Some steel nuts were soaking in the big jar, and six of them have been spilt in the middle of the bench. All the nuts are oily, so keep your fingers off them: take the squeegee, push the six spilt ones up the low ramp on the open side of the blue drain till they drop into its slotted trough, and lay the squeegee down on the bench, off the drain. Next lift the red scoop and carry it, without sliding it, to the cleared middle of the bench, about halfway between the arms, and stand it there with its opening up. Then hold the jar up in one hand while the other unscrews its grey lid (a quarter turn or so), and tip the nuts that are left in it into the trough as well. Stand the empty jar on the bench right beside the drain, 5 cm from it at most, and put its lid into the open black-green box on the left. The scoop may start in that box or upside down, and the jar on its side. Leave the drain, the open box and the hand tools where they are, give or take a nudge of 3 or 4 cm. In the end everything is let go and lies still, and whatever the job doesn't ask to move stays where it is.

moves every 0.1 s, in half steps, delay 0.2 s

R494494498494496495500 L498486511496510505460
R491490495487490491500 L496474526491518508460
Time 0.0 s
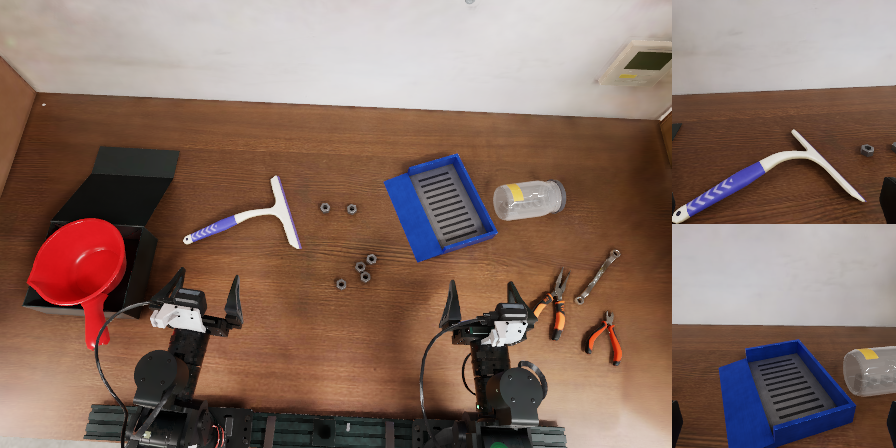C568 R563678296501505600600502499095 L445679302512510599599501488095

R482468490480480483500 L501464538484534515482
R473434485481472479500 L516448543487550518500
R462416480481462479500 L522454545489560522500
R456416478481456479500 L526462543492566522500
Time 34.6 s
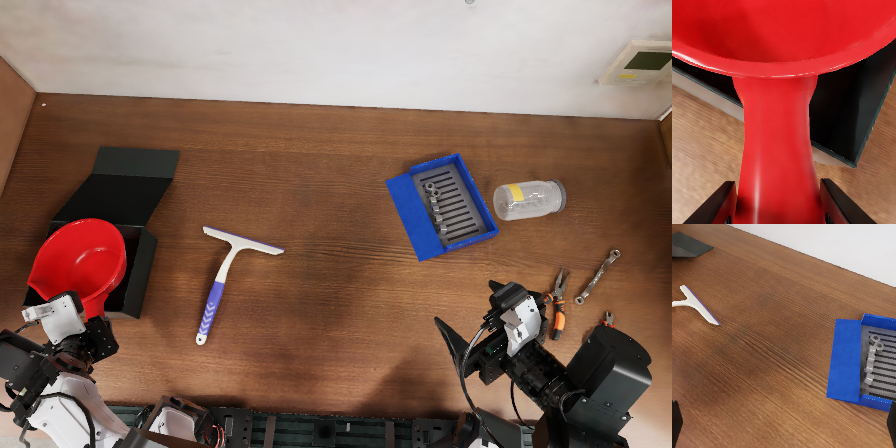C568 R547652282451545575584502554095 L388703283477581554590497544038

R506494508495504503500 L497472503
R511490515489508506500 L496442505502500501490
R516486519488510508500 L491424508503500505490
R520482523482516511500 L487404512506500511490
R525480527478518513500 L486386517508500512490
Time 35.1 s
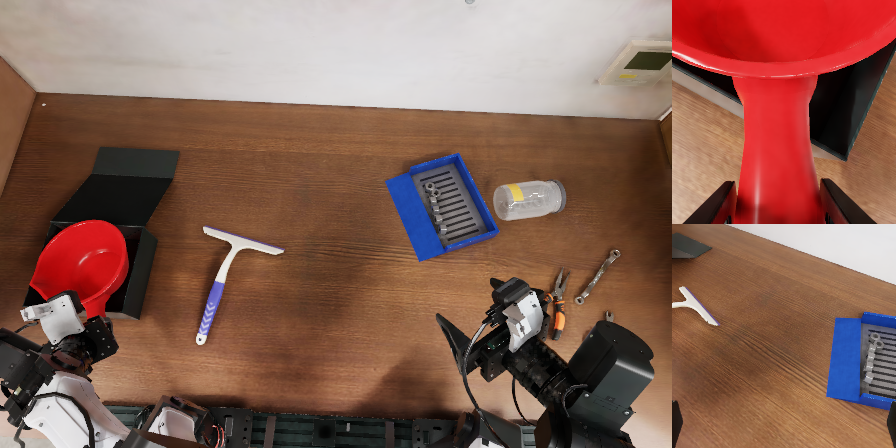C568 R548651284452546575585505552095 L389700282480583552590494544038

R528478532477522514500 L487376518508502512490
R522486524482516511500 L487402515509502513490
R522486524482518511500 L498406517508504512490
R523484528481520513500 L513404516506506508490
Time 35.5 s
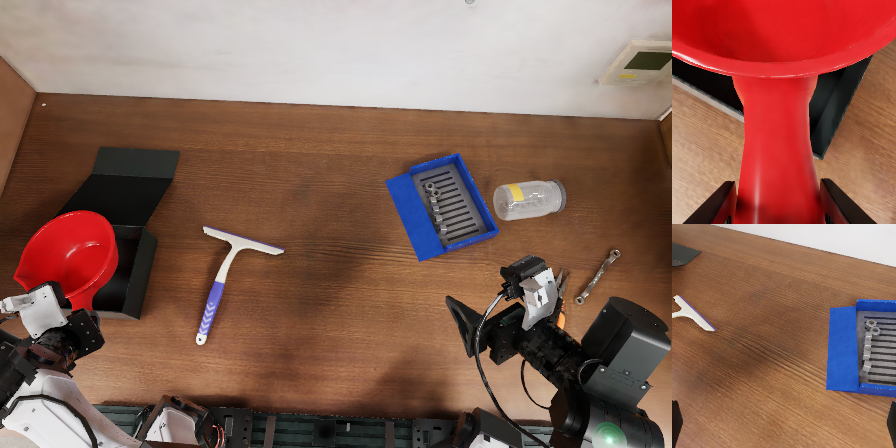C568 R552649289455551573589516544095 L388687284478582552590496544038

R528480535480522514500 L516386522509506511490
R531486537476524516500 L532406530511512512490
R533488539476526516500 L556434536511520509490
R533488539477526514500 L572456536508524507490
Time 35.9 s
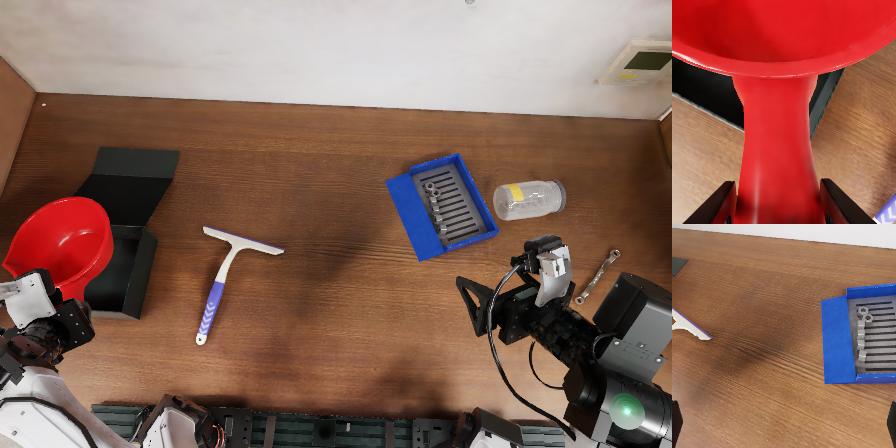C568 R556647294458555572591527533095 L392676287480582553591496540038

R533490539477526514500 L573468534508522507490
R533492539477526514500 L575476533509522505490
R533494539478526513500 L576488529509520505490
R522492527485520508500 L551496518506512502490
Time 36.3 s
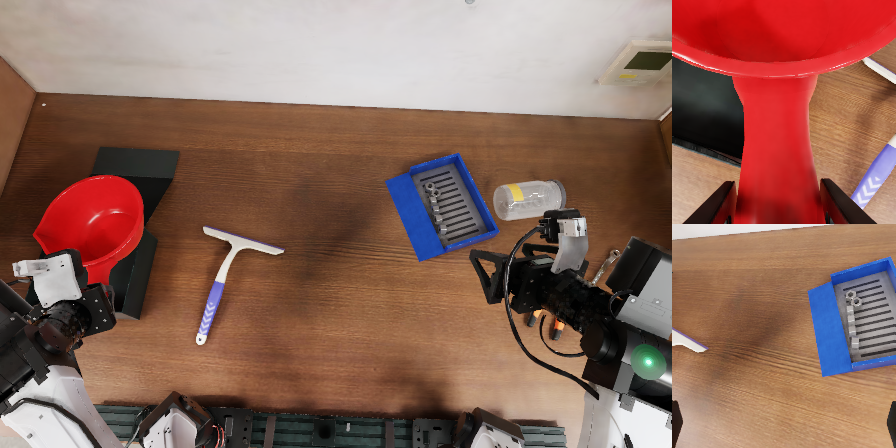C568 R561646301462562569591538517095 L405673293488581557597497525038

R523496528485520508500 L552500516504512501490
R525496532482520508500 L560502520506514502490
R530500542480522511500 L574504524506520502490
R522502530483518507500 L551498515506512502490
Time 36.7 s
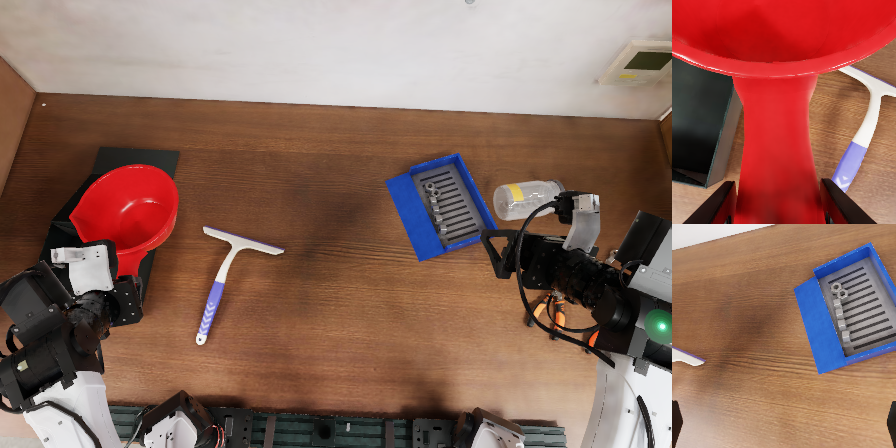C568 R566646306465566567590543504095 L416675298494580559599497513038

R522504530483520507500 L549500513504510501490
R527500534483522507500 L558502516506514502490
R531504543481524510500 L572506517506520502490
R524508531485518508500 L547502509506512502490
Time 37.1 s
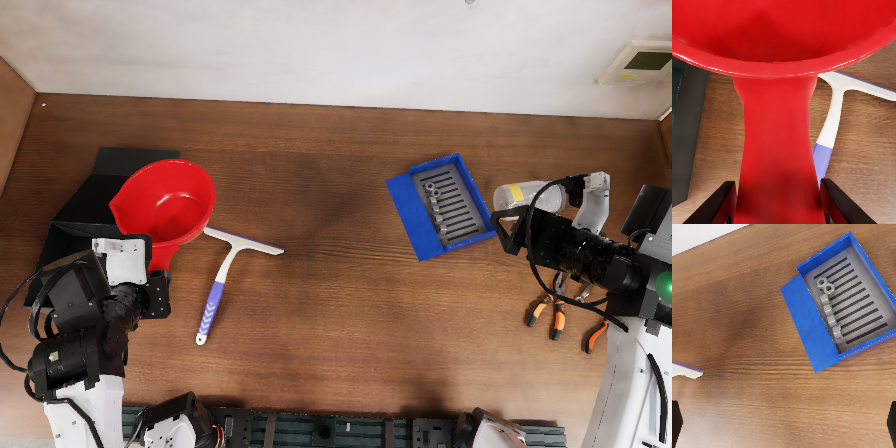C568 R570647312468570564588548491095 L428677301501580560600498501038

R524510531483520507500 L546504508506510502490
R527508534483522507500 L556506512506512502490
R533512544481526507500 L573510513507518501490
R524514531485520505500 L547506506504510501490
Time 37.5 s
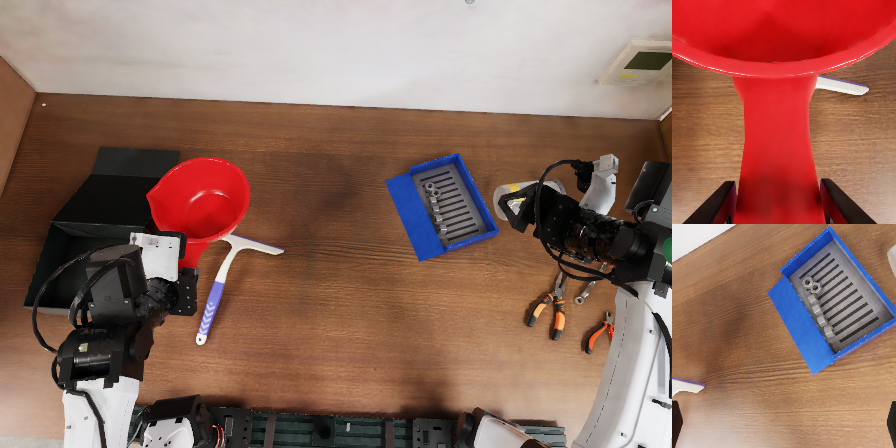C568 R574649318471574560583550478095 L439680303508579560599499489038

R524516531485520505500 L546512505503510500490
R527516534485522505500 L553514509504512501490
R531520543481526507500 L570520508504520501490
R524520531483520504500 L547514504503512503490
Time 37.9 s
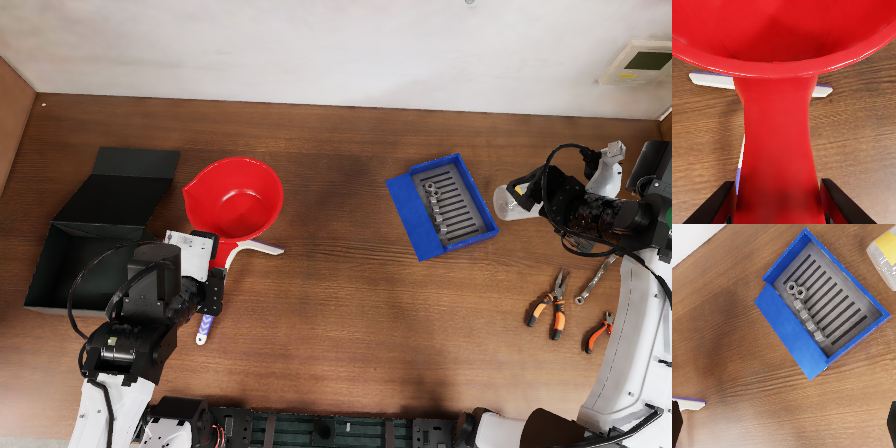C568 R578651323474578557578551465095 L450683305515578561598499478038

R524522531483522504500 L546514502503510503490
R527522534483522504500 L554516505506512502490
R531530540482526506500 L570522505504518501490
R522528530483520504500 L544516501502512501490
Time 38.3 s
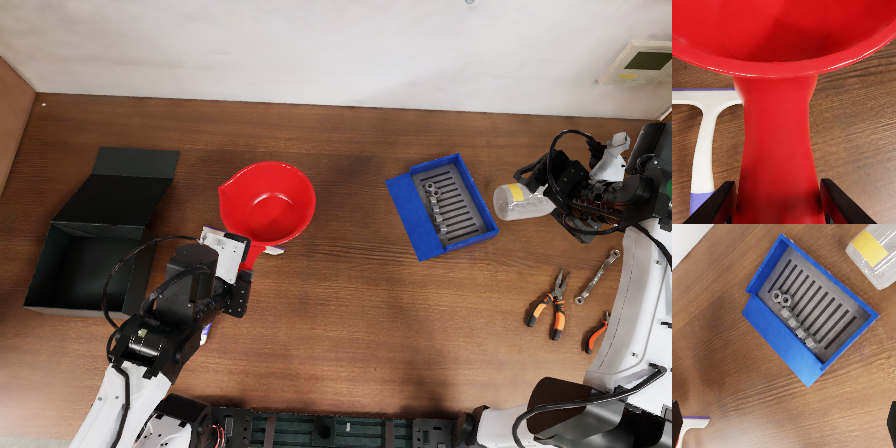C568 R583655329477582552572550452095 L461687306521578559594499467038

R523532528483522504500 L544516504503512503490
R527530534485524503500 L554516507506514502490
R531538540482528503500 L570524505505520504490
R523534528483522501500 L544518501503512503490
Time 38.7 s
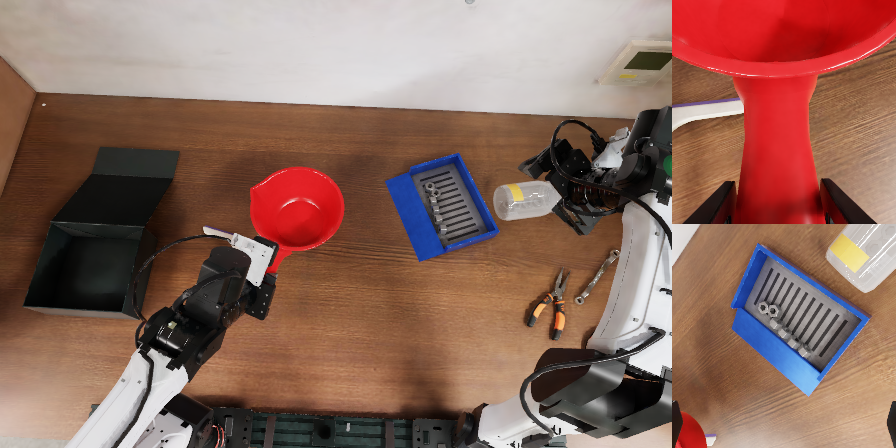C568 R587660334479585548564548441095 L472691306527577557590500457038

R526542528480524501500 L534524503503508503490
R531546535479528503500 L534534506504508501490
R530546536480528501500 L534536503503510503490
R531562535477530502500 L517542499500506503490
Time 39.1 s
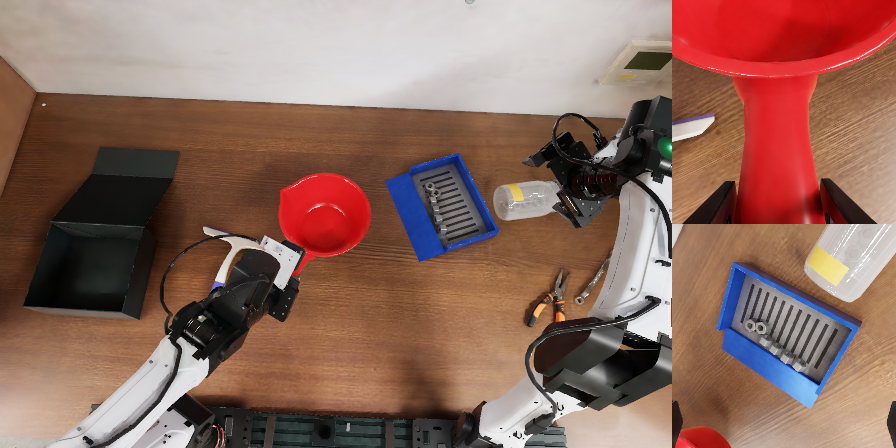C568 R591666339482589542555544429095 L481697307532577556587501450039

R534566534477532502500 L509538502
R531558532480530499500 L503534503
R530566526477532499500 L500536500
R530570526477534499500 L500536503
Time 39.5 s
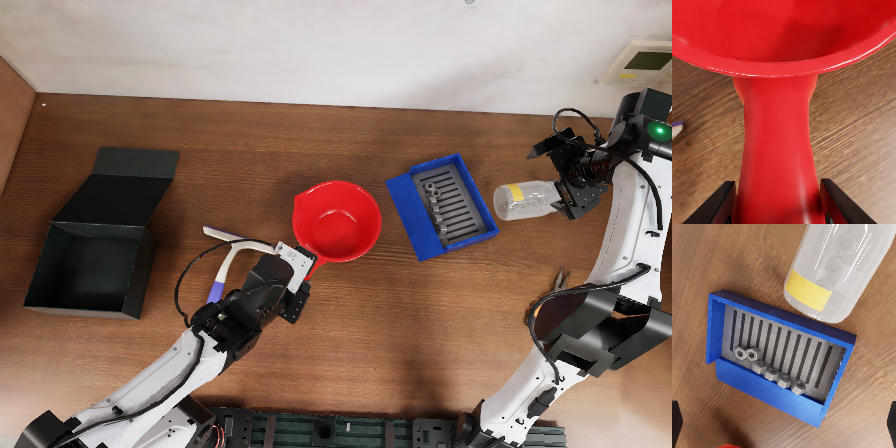C568 R597676345485593534543537418095 L483705306533578554585501447039

R529566525479532497500 L499532504
R527574521479532497500 L499518502
R524572518480530496500 L497504500
R522566514483526496500 L496502499
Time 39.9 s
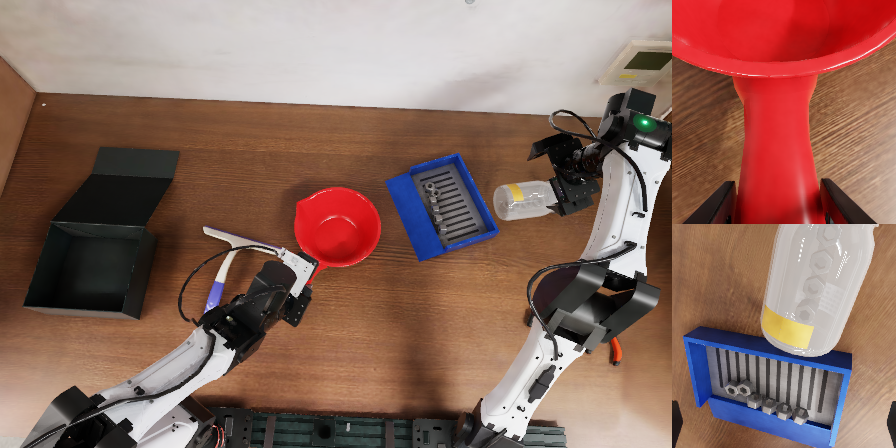C568 R601686349489596526529528408095 L484711306533577555585501447039

R518558510484522494500 L496500499
R512548508488516495500 L496500499
R509540508491512495500
R505534510494508495500
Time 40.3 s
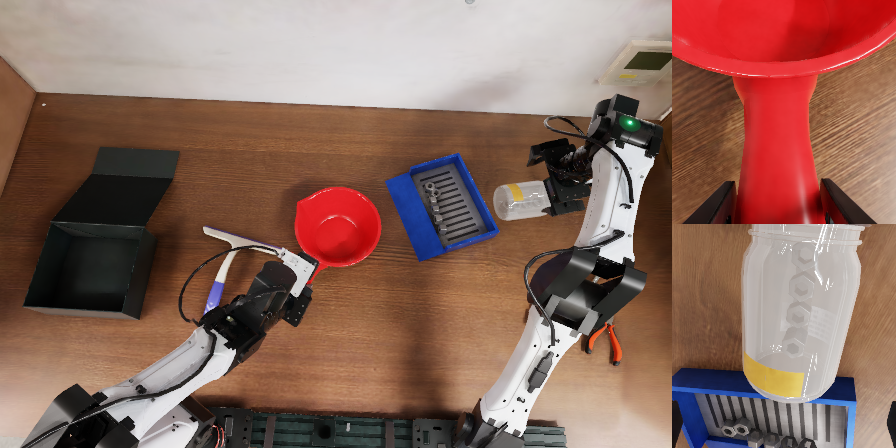C568 R604695351491598520518521404095 L484711306533577555585501447039

R505532510497504495500
R502534507495504496500
R499538502491502498500
R498540499490502496500
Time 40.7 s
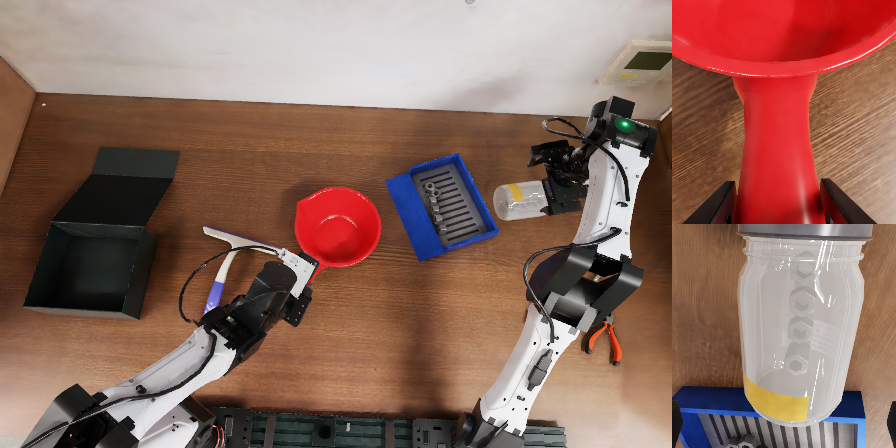C568 R606698353493597521515522404095 L484711306533577555585501447039

R499542502490502496500
R497536500491502498500
R497530500493502496500
R497524500494500498500
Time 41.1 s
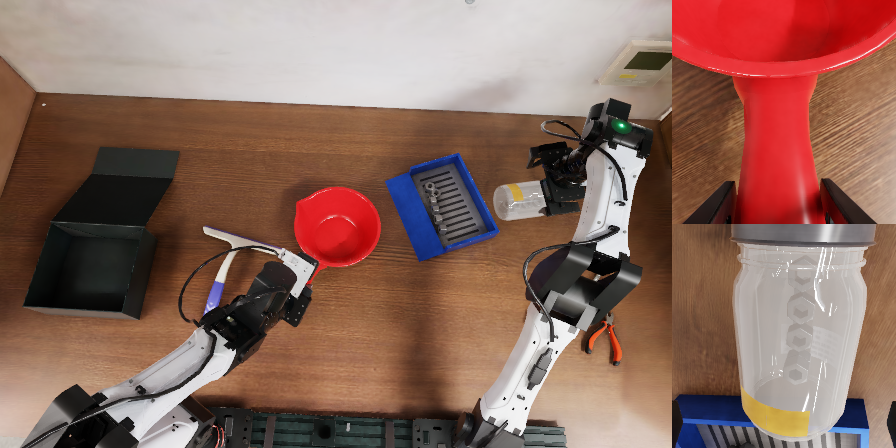C568 R606700353493598520514520403095 L483711306532577555585502448039

R495524496493500496500
R495524496491500498500
R494524495491500498500
R495520496494500498500
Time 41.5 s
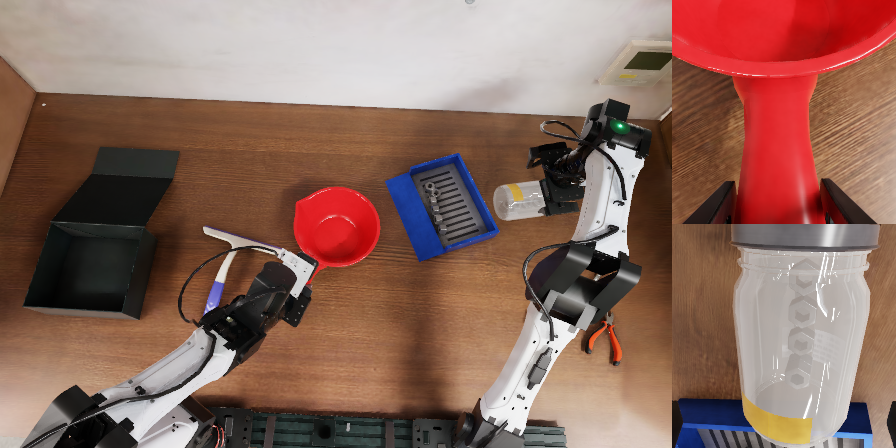C568 R606701353494598520514521403095 L483711306532577555585502448039

R497512497
R500506497
hold
hold
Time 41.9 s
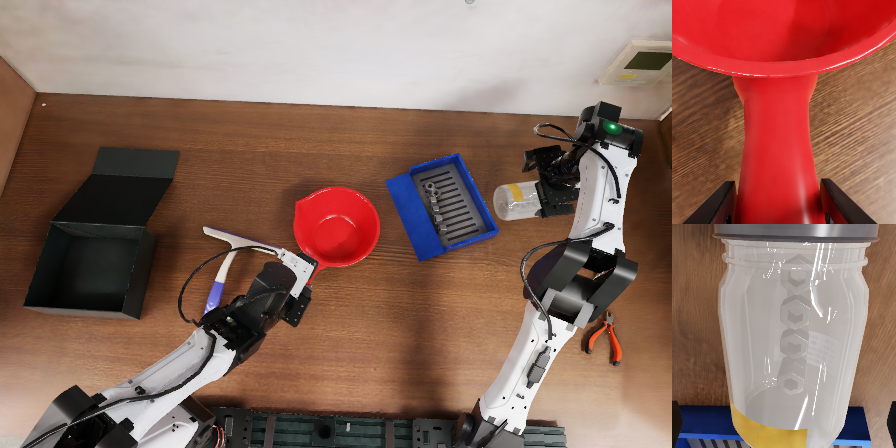C568 R605703353495598517514518403095 L483711306532577555585502448039

hold
hold
R499520504 L502500501500500500527
R499536507 L502500501500500500527
R496554507 L495474490500502500523
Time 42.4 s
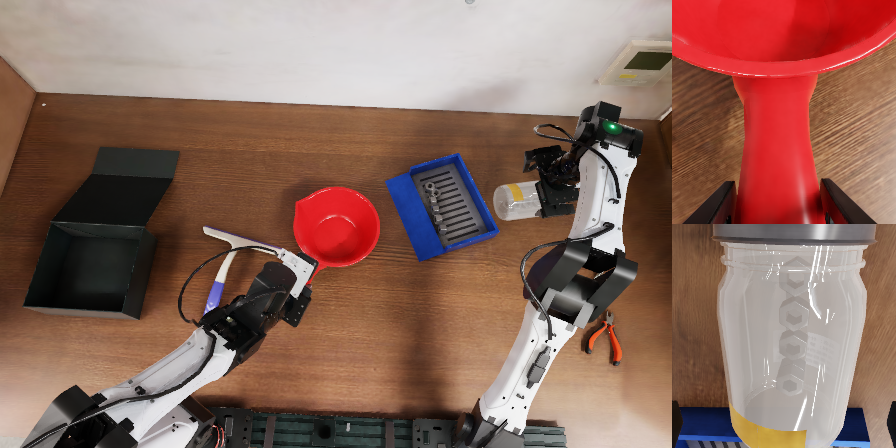C568 R606704353495598518514518403095 L483711306532577555585502448042

R493562508 L489448480
R493558505 L491418479505502494500
R493550502496500505500 L499400489511502491500
R496532499 L510418504512500489500
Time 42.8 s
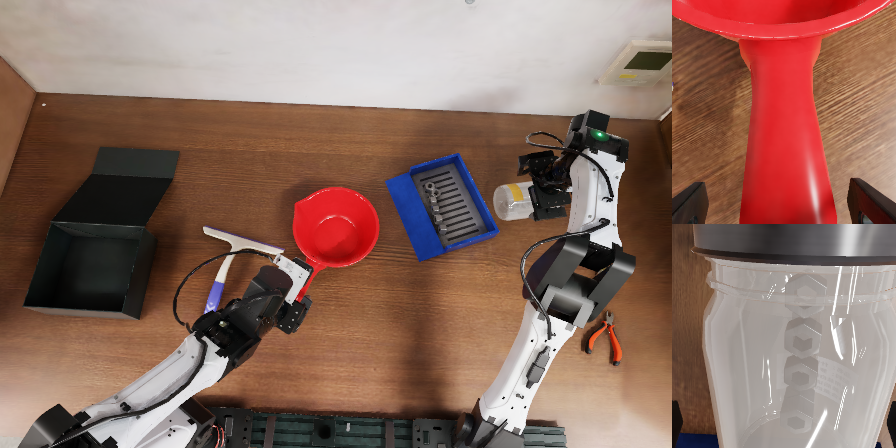C568 R605713355496598518514519403095 L478708300528581551585503448065

R497518500 L519442514509500489500
R497508503 L517468514507500492500
R497506503 L515476513504500493500
R497506503502500501460 L515476513504500493500
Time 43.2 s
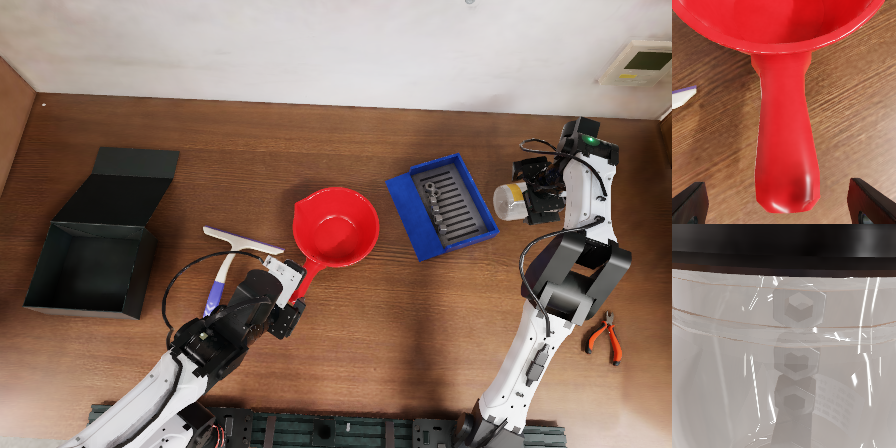C568 R605717355495598517514517402095 L478701299530579554585504448065

R497504503502500501460 L515476513504500493500
R497504500500500503460 L515478510502500494500
R497504500500498503460 L510488506
R497504500500498503460 L509496502
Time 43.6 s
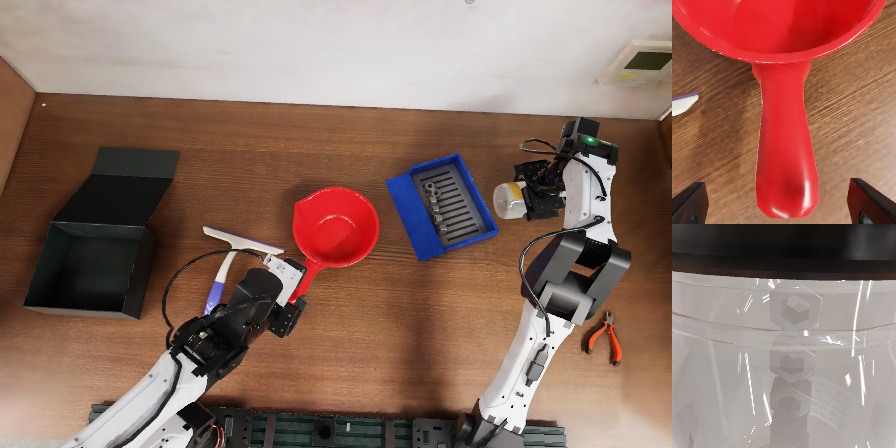C568 R605717355495598517513517402080 L479699301531577555585503448065

R499474502502498501490 L504500498
R500444500503498500490
R503418505507498498490
R505394504513498498490
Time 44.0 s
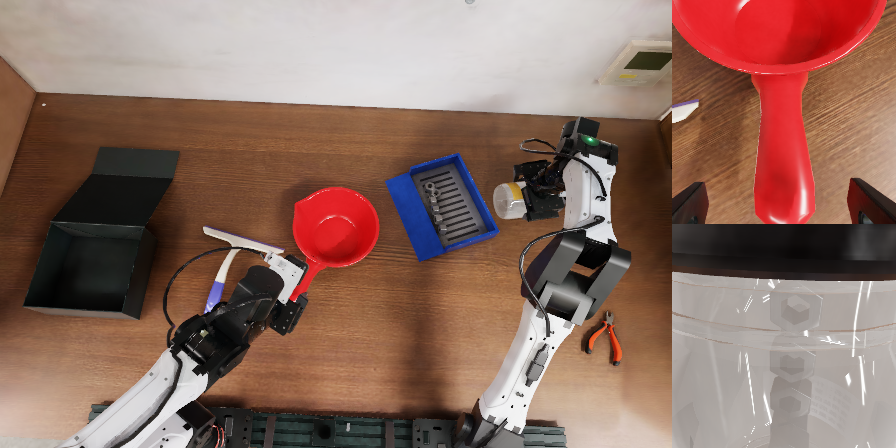C568 R605717353494599514513515402080 L479698301531577555586503448065

R507374504518498494490
R504362493518498494490
R506362500521498494490
R504338501529494488490
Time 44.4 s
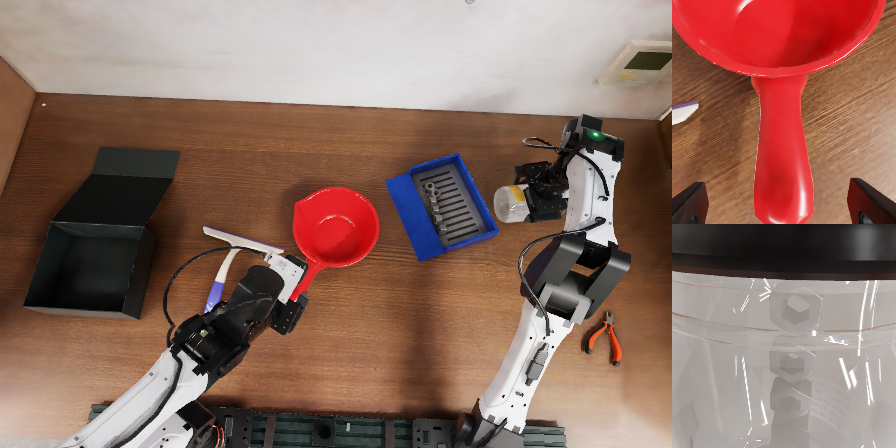C568 R603713349491599507513508401080 L479698301531577555586502448065

R509350511533494486490
R502342494529492485490
R494348476523490486490
R493370475517490486490
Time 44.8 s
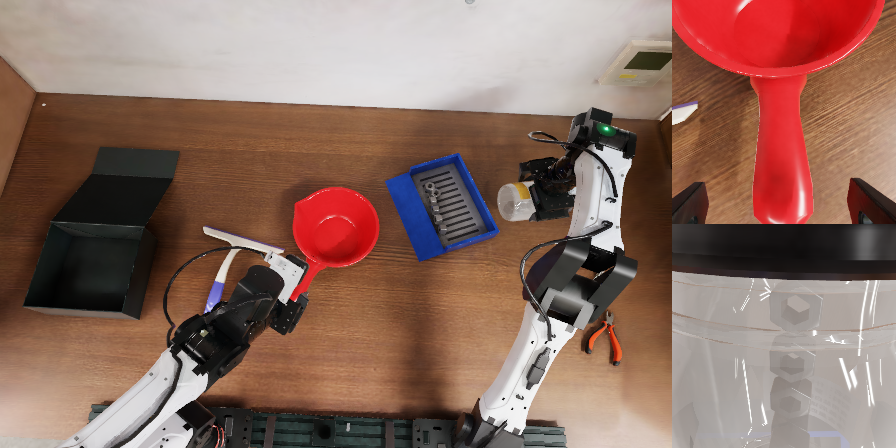C568 R603702349494599513515514402080 L479698301532577555585502448065

R481388473518482479490
R473402474519472469490
R461408474520464462490
R457406479521460457490
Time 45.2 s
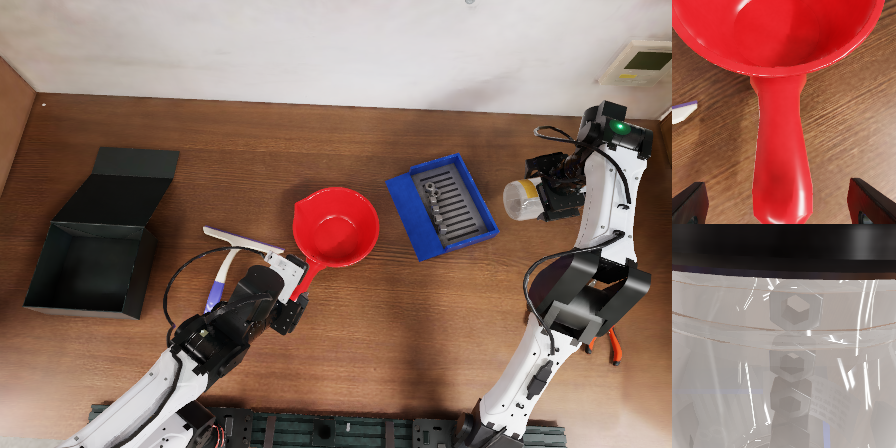C568 R600695343498599514522514403080 L479698301532577555585502448065

R463406479522460456490
R468408475522460456490
R471410475522460453490
R471410475522460453490
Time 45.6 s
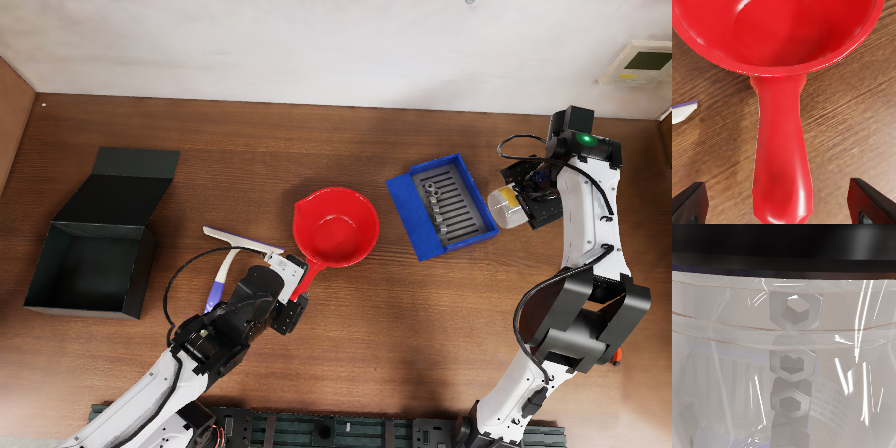C568 R590691340509597521544515411080 L479698301532577555585502448065

R470410477522460453490
R470410477522462453490
R473414479524462454490
R473416479524462454490
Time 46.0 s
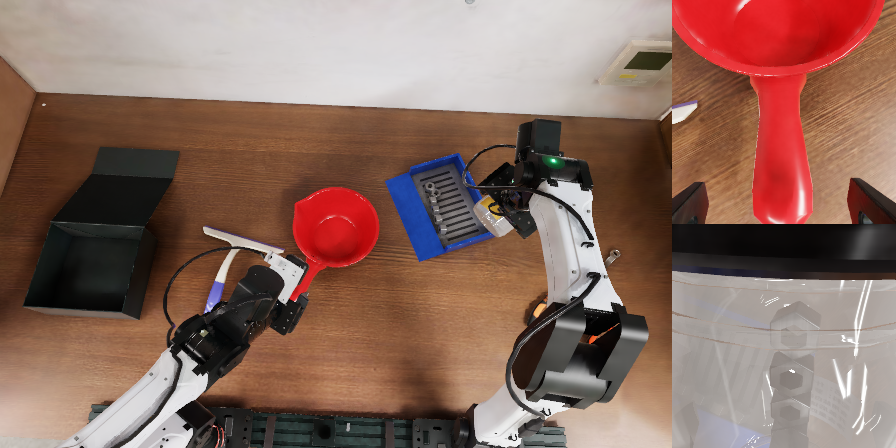C568 R582688336521593530565510425080 L479698301532577555585502448065

R473418479522464453490
R473420479523464452490
R473422479525464453490
R476424479525464453490
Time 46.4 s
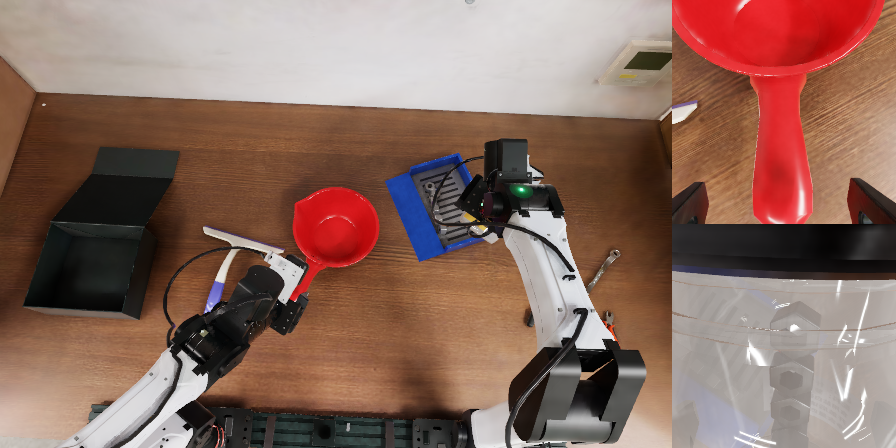C568 R573685333528587541581501442080 L479698301532577555585502448065

R476426479524466454490 L500480500494504495523
R474428481524466454490 L501460498485506490523
R474432481524468454490 L507432501480510480518
R476432482524468454490 L511416502475512473508
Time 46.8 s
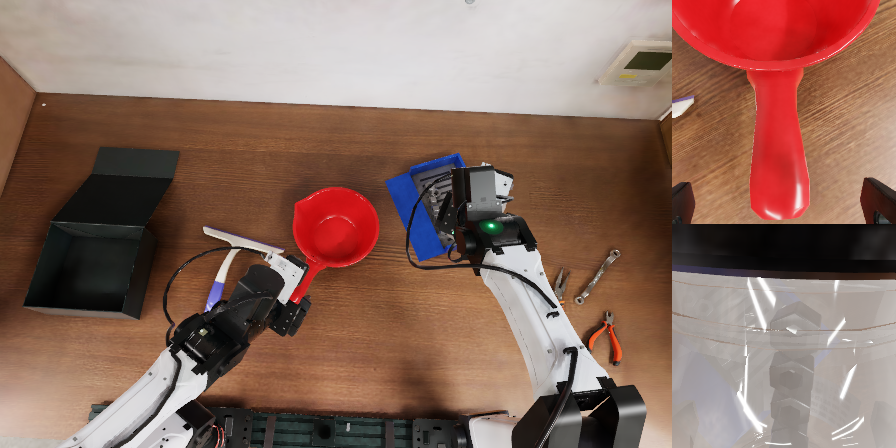C568 R565684329532578554592489461080 L479696300532580551585499447087

R492434488521480463490 L513438500481512479500
R492434488523480464490 L520442501477516478500
R485436487524478463490 L517442499467518477500
R473438482525470458490 L523430510465518470500
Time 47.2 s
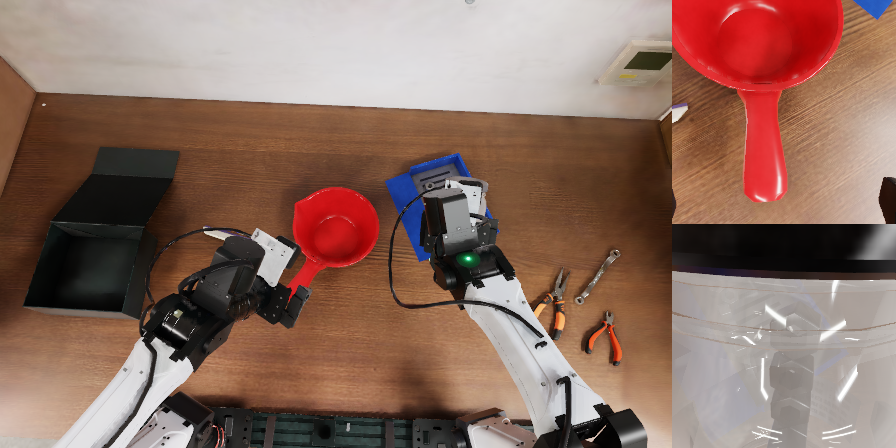C568 R559684326533570563594476477080 L480684300542582540582484446094

R470440482525470458490 L531422516468518467500
R472442481525470458490 L538430520466520466500
R472442481524470457490 L543436527465520464500
R472444481524470457490 L550448540465520464500
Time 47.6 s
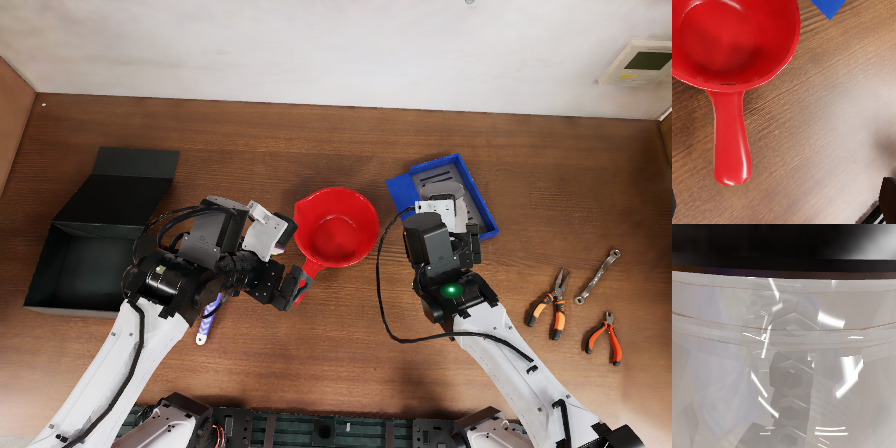C568 R550684323529560575592461495080 L482671302554582520576462447094

R470444482525470458490 L554454547465518464500
R473446482524472460490 L557464557466518466500
R475448483523474461490 L558470561468516467500
R486446488521484470490 L546480551477512472500
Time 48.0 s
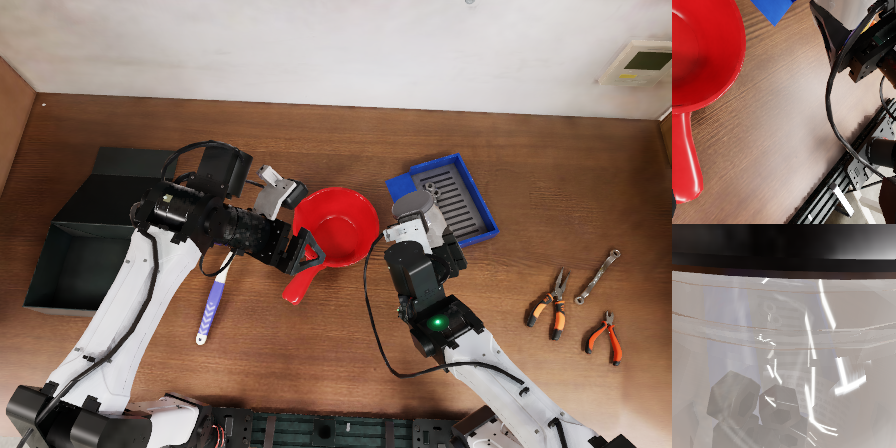C568 R542685320521550584583445512080 L490663309566575498565441452094

R488448490521486473490 L543486548478510473500
R488446492522488477490 L540486542480508475500
R487446494520488480490 L539490544481508476500
R491446495520490483490 L532496536482506481500
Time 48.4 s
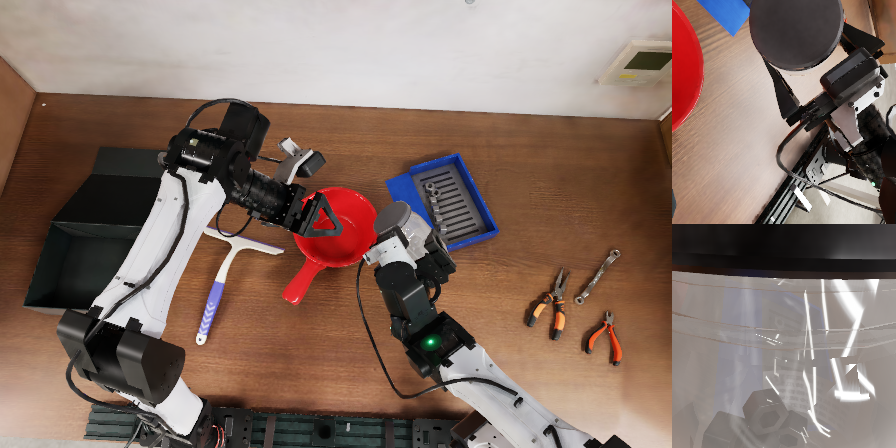C568 R537685317515543589571433521080 L498659318574566486555428457094

R496444499520494489490 L530502523487506484500
R498444499518496492490 L529508515492504488500
R500446500518500494490 L527512505492502491500
R502444501518500497490 L527514502492502493500
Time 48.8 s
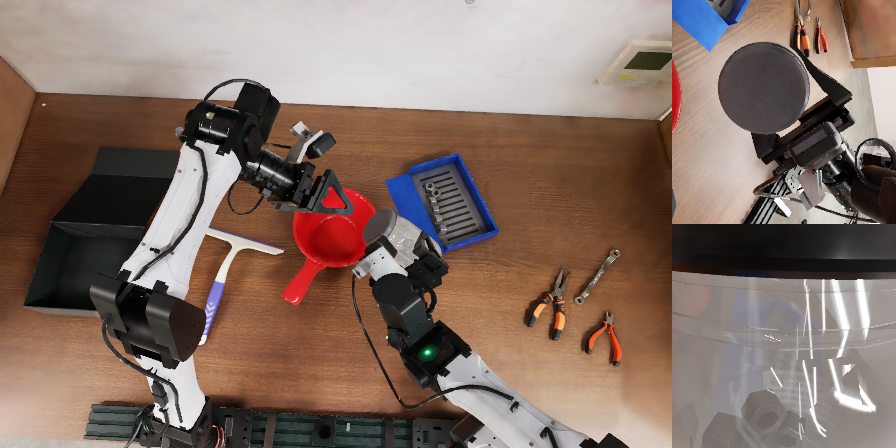C568 R535686316511541590563426525080 L502659322578560480550422461094

R502444501518500497490 L523518504491502495500
R502446501517500499490 L520522504490500496500
R499444502518500500490 L522524508490500496500
R500444503519502503490 L519520506490500496500
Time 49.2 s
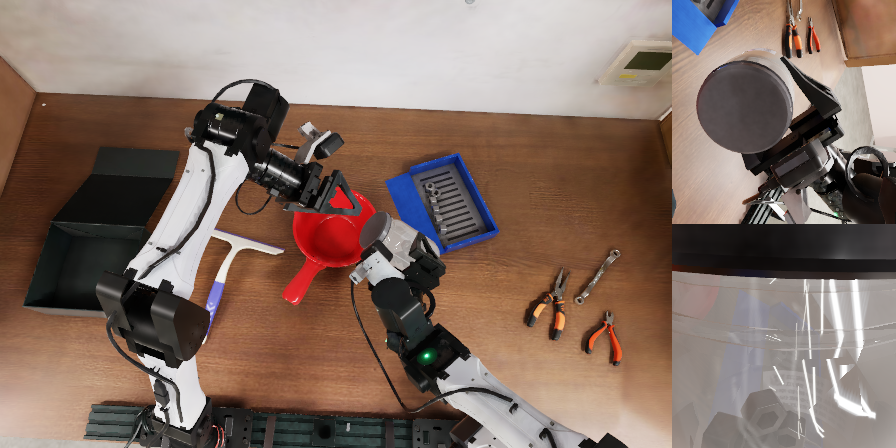C568 R534686315510540591559424527080 L505659322578559479548422461094

R505444504517504504490 L515520505490500496500
R506446505516506506490 L509518505493500496500
R506444505516506506490 L506516505493500496500
R508444507516506506490 L506518505491500498500
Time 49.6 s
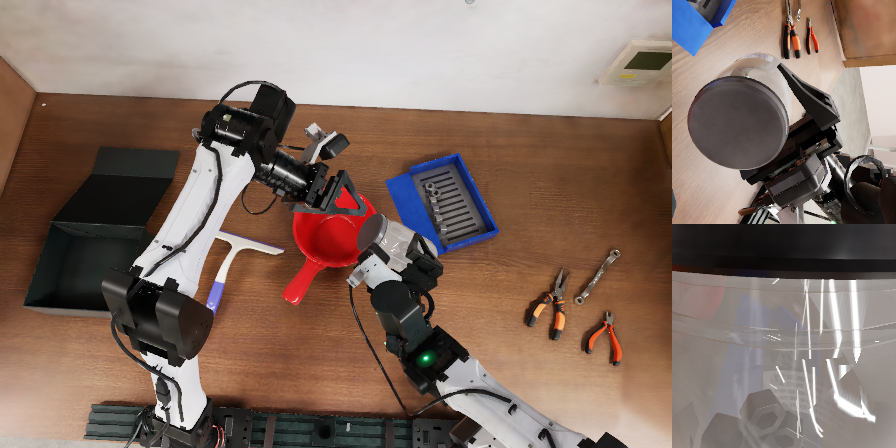C568 R533686315509539592557423528080 L507659322578558478548421461094

R506452505515506505490 L506518505491500498500
R503464505510504504490 L505516504494500498500
R500476506506502502490 L503508503
R498482506 L501504498
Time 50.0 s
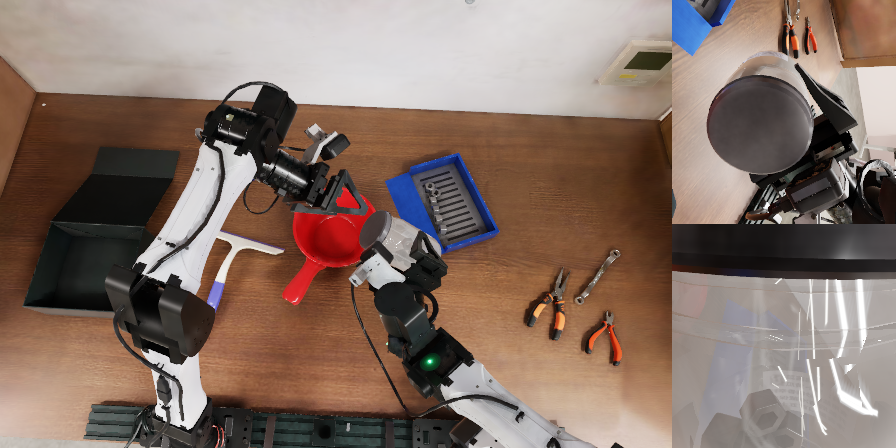C568 R534681315510534593558422522080 L507661323579557477547420463094

R495484506 L500506497
R495486506 L498506499
R496490505 L498506499
R499496502 L498504499
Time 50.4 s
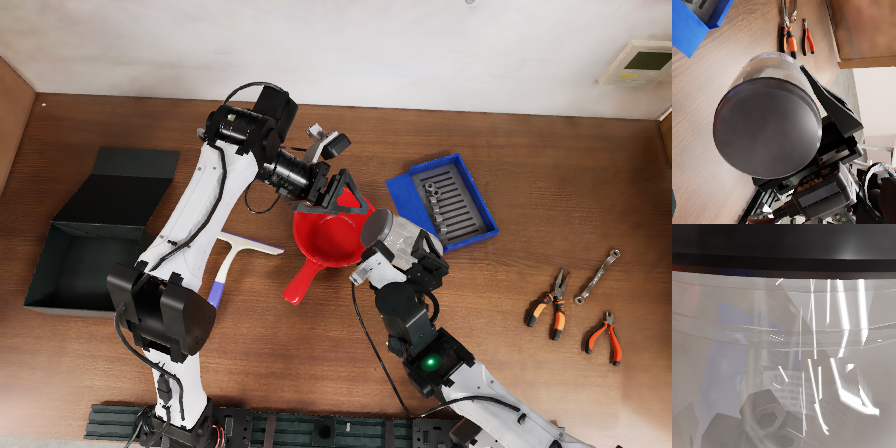C568 R534680316510533594559422521080 L507661323579556477546419464094

hold
hold
hold
hold
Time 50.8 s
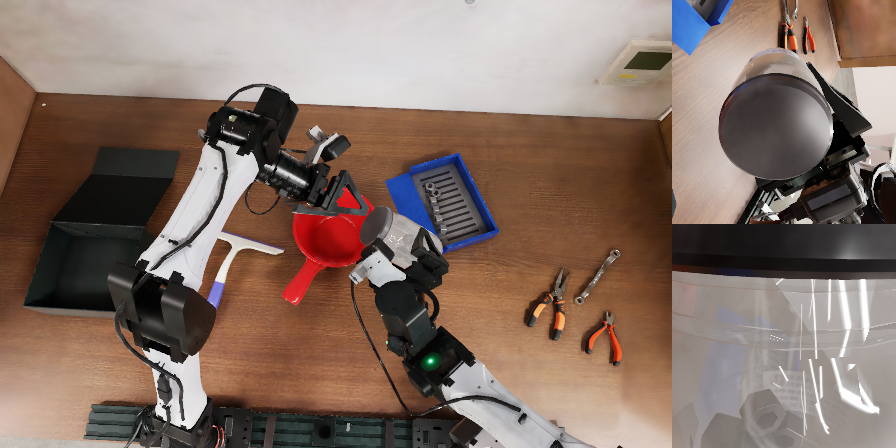C568 R534679316510533594559422521080 L507661323579556476546419464094

L514496493508502499500
L529496485517506496500
L542506476517508496500
L548506472517508499500
L539502476516506500500
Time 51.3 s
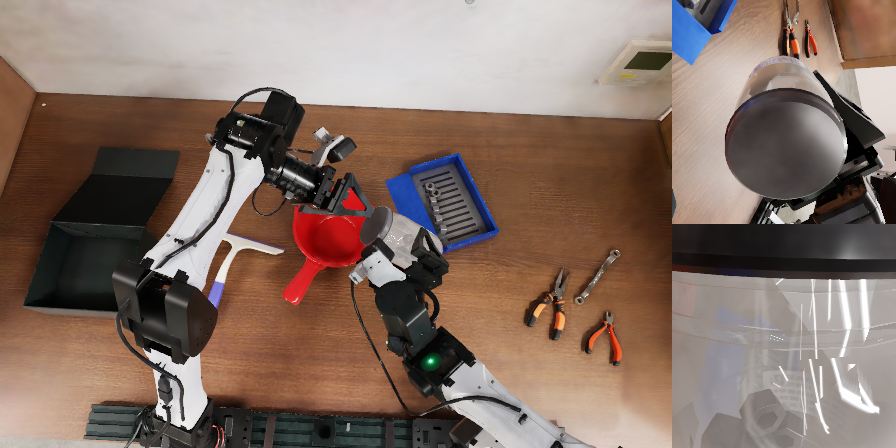C568 R534679316510533594559422521080 L512666323580555477543420458094

L531502479513504500500
L515492486510500501500
L502482491507498501500
L497474495507498501500
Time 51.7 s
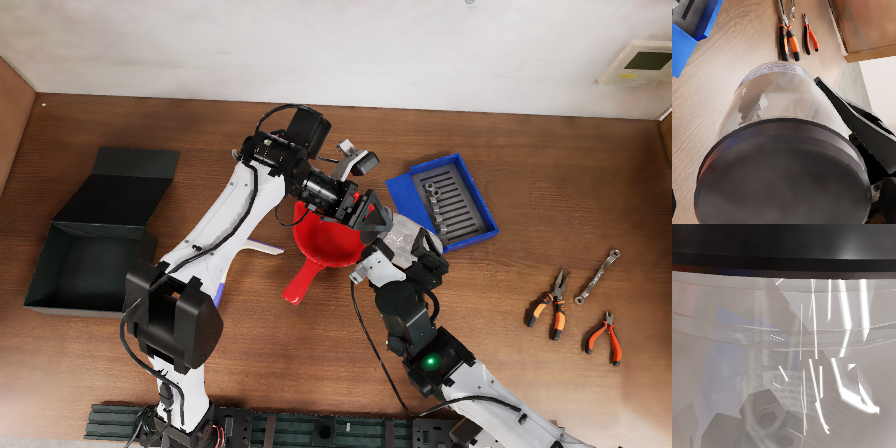C568 R534679316510533594559422521080 L519670320580555476540421453094

L497472495510498501500
L495472496510498501460
L497472495510500501460
L497476497508500499460
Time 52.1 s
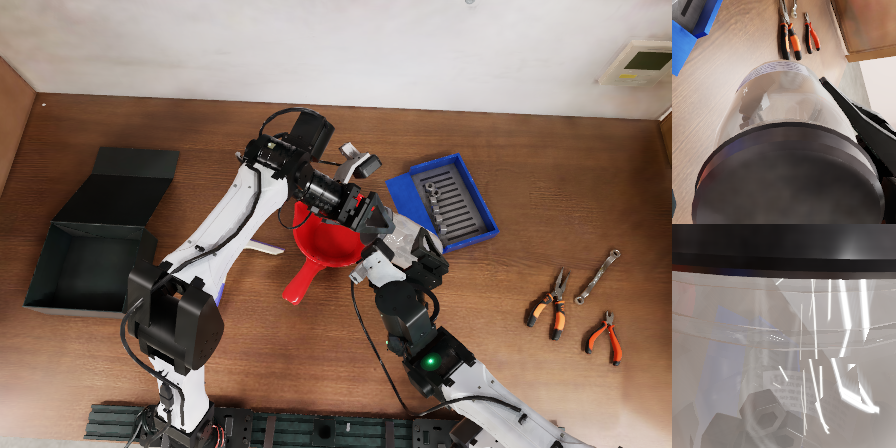C568 R534679316510533594559422521080 L519670320580556476541421454076

R502504501 L498484499504500498460
R503506500 L500486497504500498460
R501506498 L500486497467476508490
R501508498 L500488497430452516490
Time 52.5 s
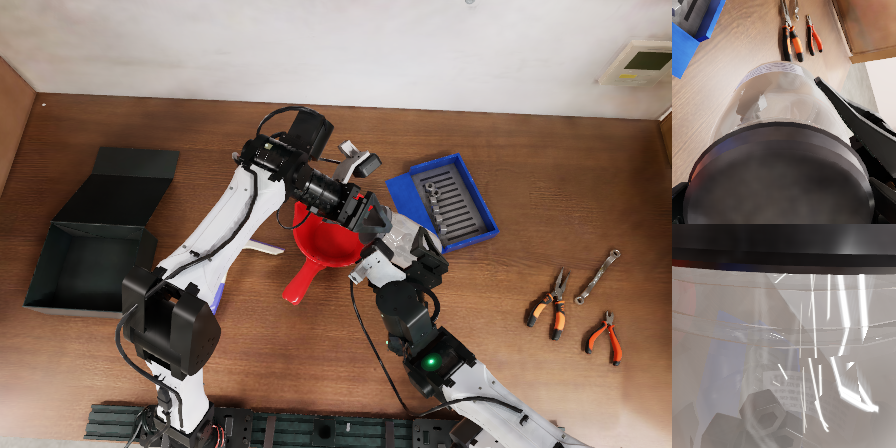C568 R533678316509532594560422521080 L519669320579557478542423452076

R504508498 L501490498400434524490
R504510498 L503492497386424528490
R504510498 L503492497377418529490
R504510498 L503490497374416529490
